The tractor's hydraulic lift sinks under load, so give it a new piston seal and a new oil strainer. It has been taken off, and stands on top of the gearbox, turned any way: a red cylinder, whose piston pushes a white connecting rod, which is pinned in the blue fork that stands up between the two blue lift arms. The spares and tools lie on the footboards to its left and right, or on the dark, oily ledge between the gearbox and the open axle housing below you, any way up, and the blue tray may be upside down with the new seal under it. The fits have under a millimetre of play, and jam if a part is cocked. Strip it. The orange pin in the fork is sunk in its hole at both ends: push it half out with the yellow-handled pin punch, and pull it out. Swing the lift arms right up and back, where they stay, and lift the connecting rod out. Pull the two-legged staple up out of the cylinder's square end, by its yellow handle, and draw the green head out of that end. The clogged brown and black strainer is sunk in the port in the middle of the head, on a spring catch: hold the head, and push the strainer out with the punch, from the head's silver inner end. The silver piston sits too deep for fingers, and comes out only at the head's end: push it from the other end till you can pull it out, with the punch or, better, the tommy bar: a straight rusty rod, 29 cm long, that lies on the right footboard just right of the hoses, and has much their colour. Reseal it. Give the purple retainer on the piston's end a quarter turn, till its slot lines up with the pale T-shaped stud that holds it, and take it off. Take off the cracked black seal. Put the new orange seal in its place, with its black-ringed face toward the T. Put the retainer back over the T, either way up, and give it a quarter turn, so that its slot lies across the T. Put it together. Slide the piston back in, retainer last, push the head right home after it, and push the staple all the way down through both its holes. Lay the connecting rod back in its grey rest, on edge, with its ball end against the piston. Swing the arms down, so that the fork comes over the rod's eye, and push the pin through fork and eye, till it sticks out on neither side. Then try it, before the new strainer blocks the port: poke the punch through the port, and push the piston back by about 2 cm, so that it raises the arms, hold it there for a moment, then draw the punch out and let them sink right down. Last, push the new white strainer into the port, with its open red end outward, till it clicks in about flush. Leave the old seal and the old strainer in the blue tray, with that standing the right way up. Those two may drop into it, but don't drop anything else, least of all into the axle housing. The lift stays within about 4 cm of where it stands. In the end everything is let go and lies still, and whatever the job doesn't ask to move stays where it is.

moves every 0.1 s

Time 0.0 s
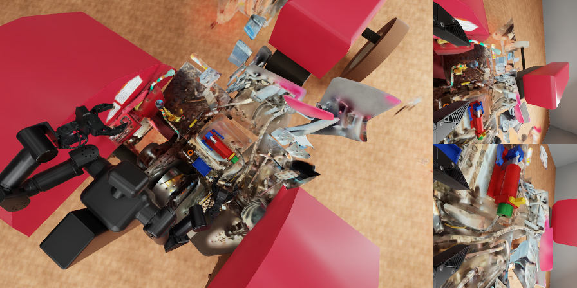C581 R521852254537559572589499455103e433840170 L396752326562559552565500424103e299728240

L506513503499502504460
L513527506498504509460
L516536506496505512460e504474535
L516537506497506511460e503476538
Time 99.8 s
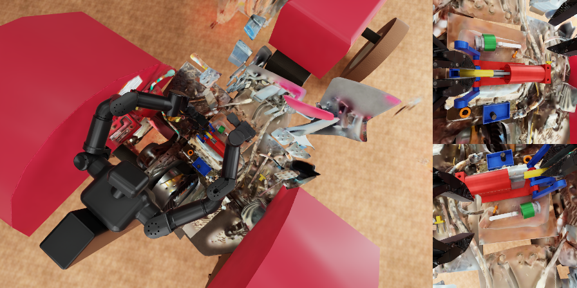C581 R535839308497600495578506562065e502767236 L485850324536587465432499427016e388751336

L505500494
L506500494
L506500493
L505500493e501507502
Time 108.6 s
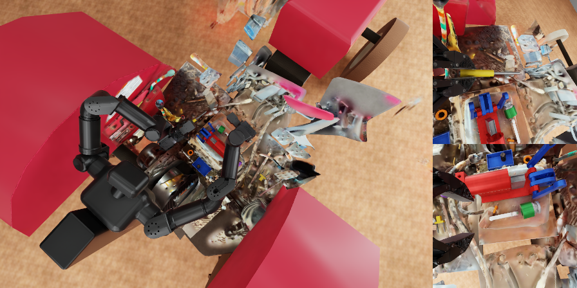C581 R535839308497600495578506562065e502767236 L460825330524583551559529424016e376733333

L480525513503483497490
L481531514501485498490
L481536513499487499490
L484532512499489499490
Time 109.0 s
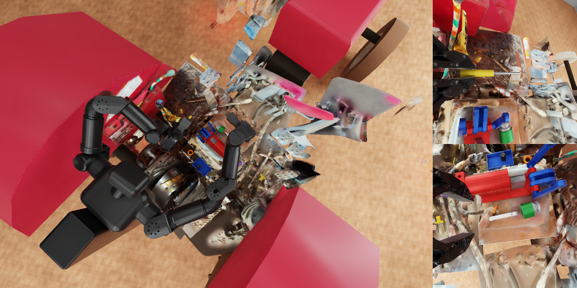C581 R535839308497600495578506562065e502767236 L454835336517581557576526440016e379740336

L488534509498492499490
L491537509497494499490
L491541509496495499490
L493527507497497500490e504512503
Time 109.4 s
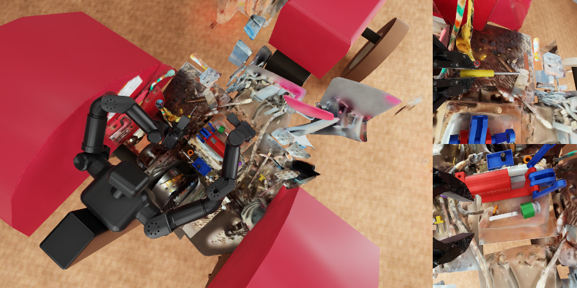C581 R535839308497600495578506562065e502767236 L451850339514583554582521447016e381749339

L495527505497499500490e504512503
L501531506498500498490
L499540506497500498490
L497529504
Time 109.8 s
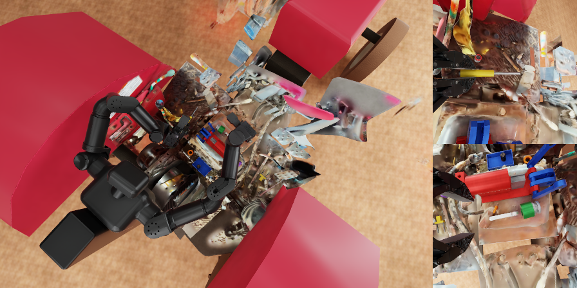C581 R535839308497600495578506562065e502767236 L452861341517584551583516446016e382755340

L499528502497502499490
L505532502496504496490
L502540503495504497490
L498528502497502499490
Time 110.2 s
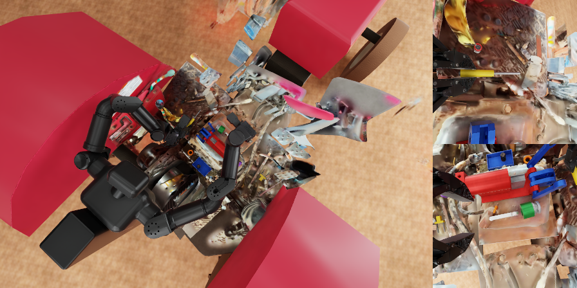C581 R535839308497600495578506562065e502767236 L455871341525586546581508441016e382761342

L499526501497503499490
L505527500497505496490
L501529502497504497490
L499525500497503499490
